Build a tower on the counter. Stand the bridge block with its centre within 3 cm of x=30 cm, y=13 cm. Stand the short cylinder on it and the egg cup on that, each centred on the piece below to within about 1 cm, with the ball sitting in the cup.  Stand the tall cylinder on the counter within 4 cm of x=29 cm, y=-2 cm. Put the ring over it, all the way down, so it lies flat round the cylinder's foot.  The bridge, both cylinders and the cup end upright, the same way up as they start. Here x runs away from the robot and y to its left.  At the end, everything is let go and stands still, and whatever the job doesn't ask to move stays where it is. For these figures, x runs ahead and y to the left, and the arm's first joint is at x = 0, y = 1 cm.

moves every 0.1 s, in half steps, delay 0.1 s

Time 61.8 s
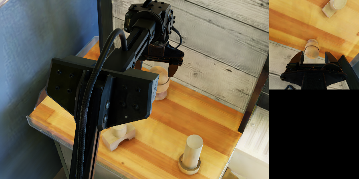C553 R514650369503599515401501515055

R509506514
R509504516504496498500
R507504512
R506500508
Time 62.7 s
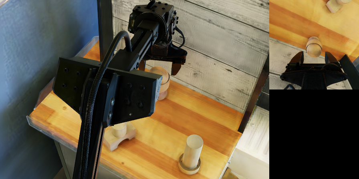C553 R516652371504599517401501513055

hold
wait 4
R500516500
R500528500500500502500
R500532500
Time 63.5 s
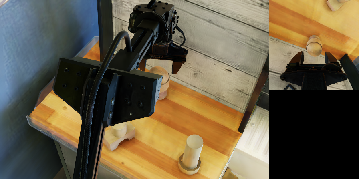C553 R516653372504598518401501513055

R500530498496502502500
R500522498
R500520496
R498516500
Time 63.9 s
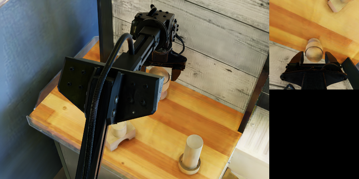C553 R516658372503599516401501513055

R498516500
R498522498498500502500
R496518498
R498514498
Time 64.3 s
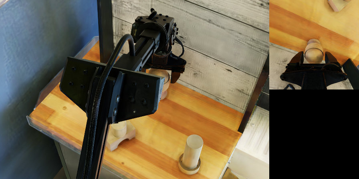C553 R516660372502599516401500513055

R498506500
hold
R498504500
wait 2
R498502500500500500460
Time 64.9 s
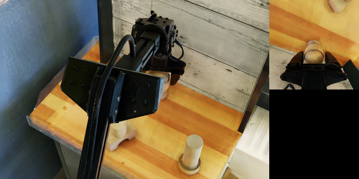C553 R516661372502599516401500513055

R498502500500500500460
R498502500500500500460
R498502500500500500460
R498502500500500500460
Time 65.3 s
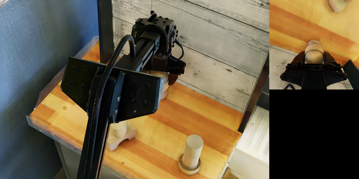C553 R516661372502599516401500513048

R498468498502498498490
R498434494504496498490
R479412479502490498490
R462406466500486498490
